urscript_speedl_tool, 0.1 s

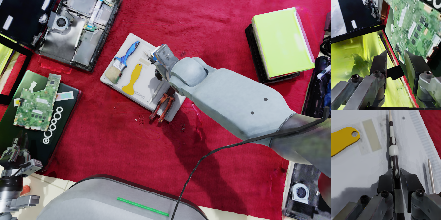R -26 705 259, -29 86 41, 74 -7 66, 11. L -502 637 -16, -14 37 92, 5 93 -37, 21. Camera 758, 0 99 11, 100 0 0

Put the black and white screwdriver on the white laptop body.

speedl(in_tool([-0.004, -0.003, 0.013, 0.00, 0.00, 0.00]), a=5) # right
rq_move(255) # right
speedl(in_tool([0.000, 0.000, 0.000, 0.00, 0.00, 0.00]), a=5) # left
rq_move(201) # left
